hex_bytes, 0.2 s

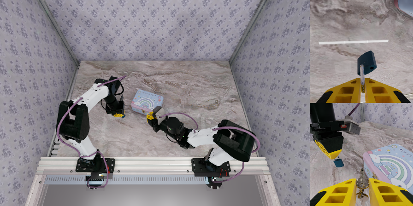R -28 803 392, -74 19 65, 67 7 74, 13. L -198 864 426, 21 96 -16, 98 -20 7, 4. Camera 945, 0 86 50, 100 0 0

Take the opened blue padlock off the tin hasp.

82591078C8717AA80BFFF80F7F58438058077F9FFF
